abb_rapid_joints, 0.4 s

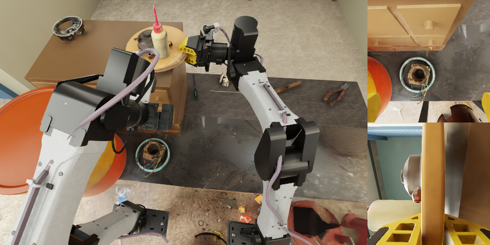R joints 15 127 113 12 -71 89, 493 92 408, 5 100 0, -1 0 -100, 13. L joints -15 77 97 -84 -7 -13, 271 161 384, 47 2 -88, 1 -100 -2, 94. Camera 56 9 795, 44 11 -89, 13 -99 -6
T_ROB_R: MoveAbsJ [15.4,126.5,112.6,12.1,-71.0,89.0], vmax, fine, tool0;
T_ROB_R: g_MoveTo 13.5;
T_ROB_L: MoveAbsJ [-14.9,76.6,97.5,-84.1,-7.4,-12.7], vmax, fine, tool0;
T_ROB_L: g_MoveTo 94.0;

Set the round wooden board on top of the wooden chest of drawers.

T_ROB_R: MoveAbsJ [15.4,125.8,112.2,12.3,-69.0,88.9], vmax, fine, tool0;
T_ROB_R: g_MoveTo 0.0;
